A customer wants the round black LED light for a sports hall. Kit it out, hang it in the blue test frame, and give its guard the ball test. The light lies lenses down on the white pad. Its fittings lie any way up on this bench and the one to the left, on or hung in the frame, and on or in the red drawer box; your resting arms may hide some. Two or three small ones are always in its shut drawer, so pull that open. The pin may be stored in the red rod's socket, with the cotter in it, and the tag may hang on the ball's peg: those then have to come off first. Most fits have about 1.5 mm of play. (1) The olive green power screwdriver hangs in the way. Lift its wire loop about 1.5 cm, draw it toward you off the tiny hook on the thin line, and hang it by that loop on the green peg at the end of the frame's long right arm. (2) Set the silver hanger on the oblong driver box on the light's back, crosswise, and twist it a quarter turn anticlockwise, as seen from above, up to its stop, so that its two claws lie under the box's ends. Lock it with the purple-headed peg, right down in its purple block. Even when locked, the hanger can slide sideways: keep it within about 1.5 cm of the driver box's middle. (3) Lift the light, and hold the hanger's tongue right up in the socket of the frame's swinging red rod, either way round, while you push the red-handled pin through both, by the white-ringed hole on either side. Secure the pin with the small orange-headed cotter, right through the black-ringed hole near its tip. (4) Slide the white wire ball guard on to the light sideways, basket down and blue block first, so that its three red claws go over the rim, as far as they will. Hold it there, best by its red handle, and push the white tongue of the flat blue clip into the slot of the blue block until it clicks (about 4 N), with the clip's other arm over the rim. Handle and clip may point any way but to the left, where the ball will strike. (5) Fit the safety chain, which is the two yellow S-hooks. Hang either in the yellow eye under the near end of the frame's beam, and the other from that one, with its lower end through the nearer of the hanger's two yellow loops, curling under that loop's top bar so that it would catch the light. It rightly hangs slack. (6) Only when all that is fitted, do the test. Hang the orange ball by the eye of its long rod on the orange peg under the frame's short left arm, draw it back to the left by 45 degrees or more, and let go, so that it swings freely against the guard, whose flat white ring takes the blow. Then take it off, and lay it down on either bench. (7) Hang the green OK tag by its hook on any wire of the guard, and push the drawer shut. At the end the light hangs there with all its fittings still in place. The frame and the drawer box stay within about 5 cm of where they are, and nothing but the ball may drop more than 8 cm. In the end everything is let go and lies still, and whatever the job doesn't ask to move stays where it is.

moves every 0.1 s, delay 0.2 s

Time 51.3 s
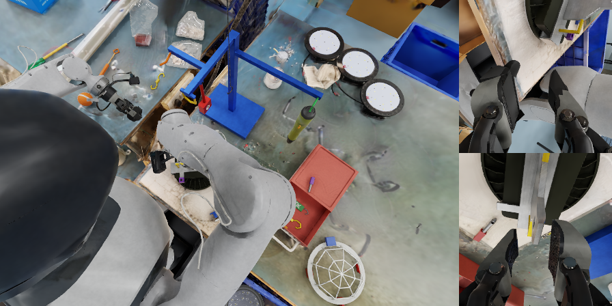C572 R467702311496600503475496597029e513597258 L411706353567560456540421453024e323645321

R552495500511534518500
R553496499510535517500
R552497498510535518500
R553498497509534516500
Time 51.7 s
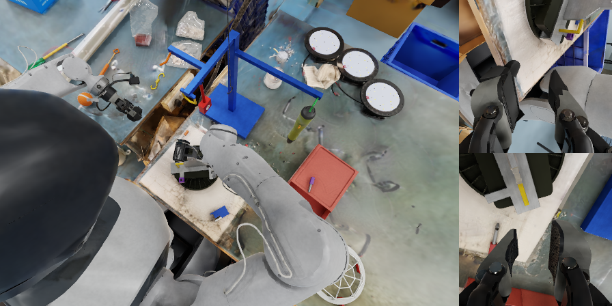C572 R485699312479594525524480595029e531598239 L411706353567560456540421453024e323645321

R554500495507533514500
R554502494504532512505
R555504492502531511505e513524458
R557506491499529509500e509521466
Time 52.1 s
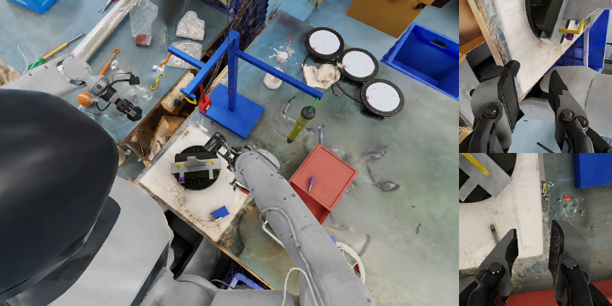C572 R505698312477585548569479570030e542605218 L411706353567560456540421453024e323645321

R558508490496529508500
R560510488493528506500
R561512487490526505500
R563513485487524503500
